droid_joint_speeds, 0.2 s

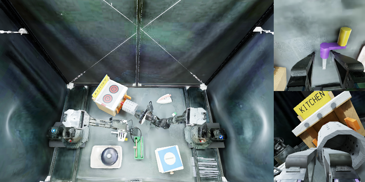R joints -11 21 40 17 -59 28, 149 30 121, 43 90 -8, 72 -39 -58, 8. L joints 2 18 20 1 60 6, 16 126 18, 1 15 -99, -99 11 0, 37. Camera -219 12 1231, 44 -1 -90, 1 -100 1

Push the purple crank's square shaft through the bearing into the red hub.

[0.00, 0.00, 0.00, 0.00, 0.00, 0.00, 1.00, -0.10, 0.01, 0.00, 0.12, -0.01, -0.14, 0.46]
